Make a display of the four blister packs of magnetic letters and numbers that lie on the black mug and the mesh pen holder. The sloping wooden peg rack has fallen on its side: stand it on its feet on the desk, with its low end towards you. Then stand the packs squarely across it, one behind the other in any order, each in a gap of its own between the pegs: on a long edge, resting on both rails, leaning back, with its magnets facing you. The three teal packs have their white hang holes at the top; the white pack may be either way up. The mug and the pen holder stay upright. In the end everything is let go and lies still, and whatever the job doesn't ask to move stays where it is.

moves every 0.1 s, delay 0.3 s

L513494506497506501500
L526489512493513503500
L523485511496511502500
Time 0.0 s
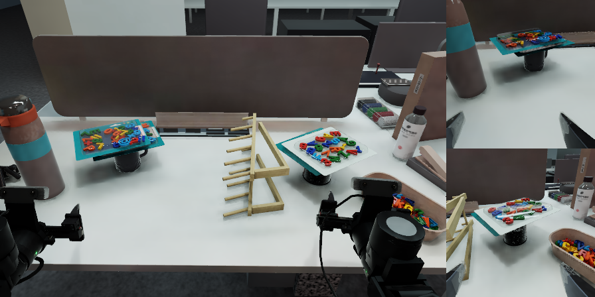C534 R573607367511507599599503489088 L419613365497517598600506502088

L524483513498511502500
L527486517495513503500
L526485516496512503500
L527485517497512502500
L530487519496513502500
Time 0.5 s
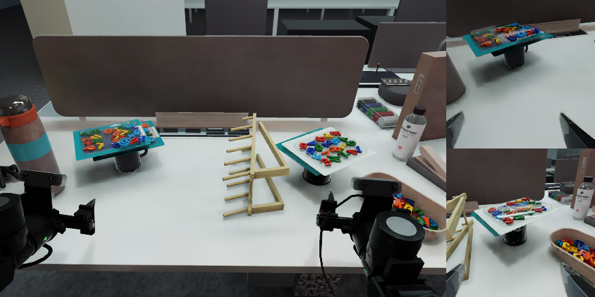C534 R573607367511507599599503489088 L429610370512528595598508485088

L530487520496513502500
L530487520497513503495
L531488521497513503495
L533489523497514502500
L521492514499509501500
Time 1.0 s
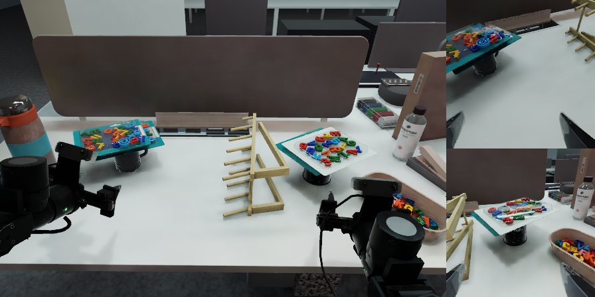C534 R573607367511507599599503489088 L442606379529538588593509465086

L521493514498509501500
L526492518497510502500
L533492522496513502500
L522496513498509502500
L522497513498509501500
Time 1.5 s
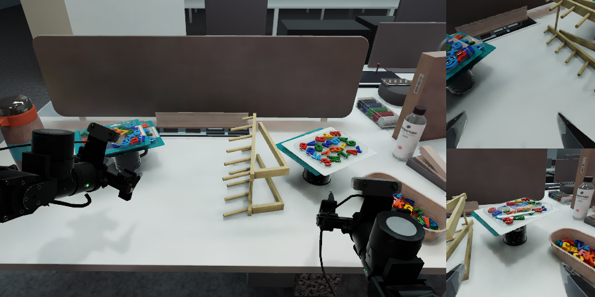C534 R573607367511507599599503489088 L454603388542544580586509450083

L527496517497511502500
L533495521496513502500
L522496512497509501500
L522498512497509501500
L527498516497510501500
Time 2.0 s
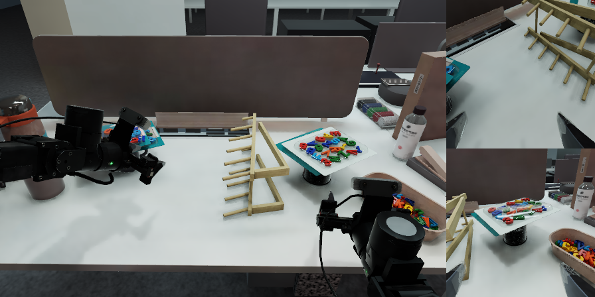C534 R573607367511507599599503489088 L467602397552550569577508436083

L533498520497513501500
L522498511498509501500
L522499511498509501500
L527498516497511501500
L533500519497513501500
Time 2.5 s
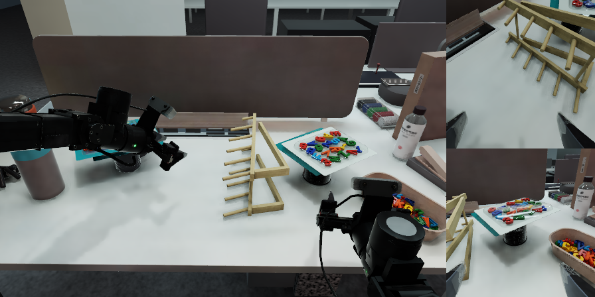C534 R573607367511507599599503489088 L478602405561554559567505426083

L521500510498509501500
L522501509498509501495
L527500514497511500495
L530502516497512500500
L522503508497509501500
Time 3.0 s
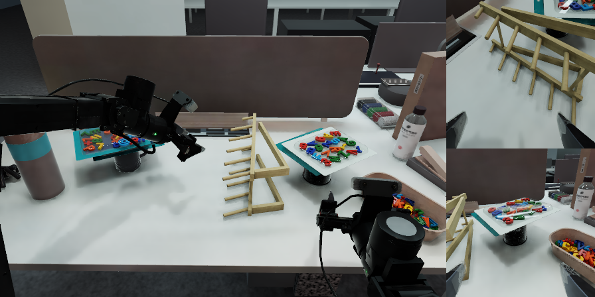C534 R573607367511507599599503489088 L490602414568557547555503416080

L518503505498508500500
L516502505499507500500
L515503505499507500500
L512503504499506500500
L510501502499505499500
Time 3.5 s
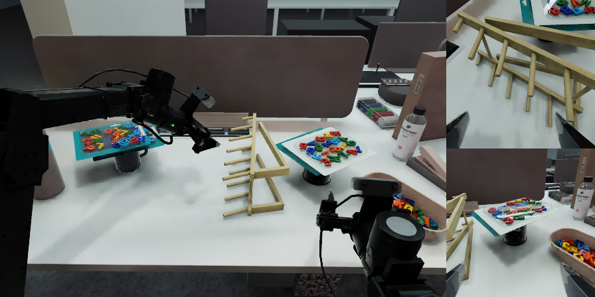C534 R573607367511507599599503489088 L499604419572559537545501411079

L508500502500504499500
L509499501500504499500
L509499501500504500500
L508500501499504500500
L506500500499504500500
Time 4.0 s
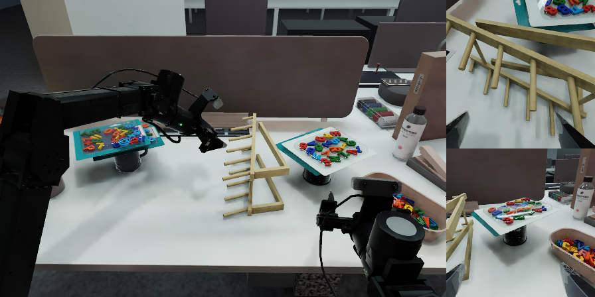C534 R573607367511507599599503489088 L504606422574559532540500408079

L504499499
L502498498
L502497497
L502497497
L502497498
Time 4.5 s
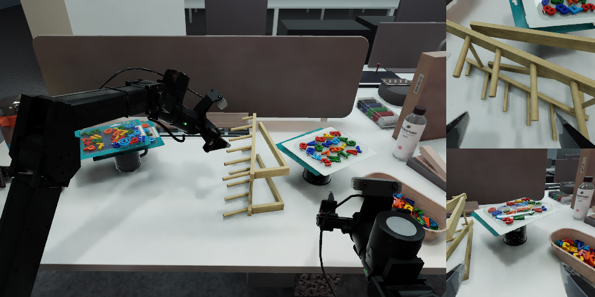C534 R573607367511507599599503489088 L506607423574560530538500407079

L501497498
L501497499
hold
hold
hold
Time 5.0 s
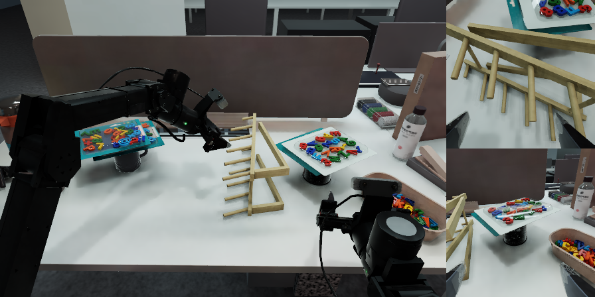C534 R573607367511507599599503489088 L506607422575560529536499407079

hold
L509505506501500499500
L517510511
L515511510
L513512508
L512509508
L509509508
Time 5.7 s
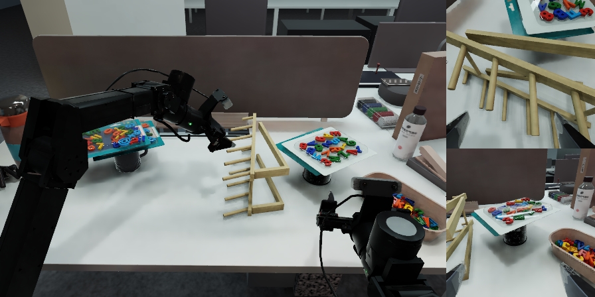C534 R573607367511507599599503489088 L511610424576559528534499406079

L508509506
L507506506
L506506507
L505505505
L504505505
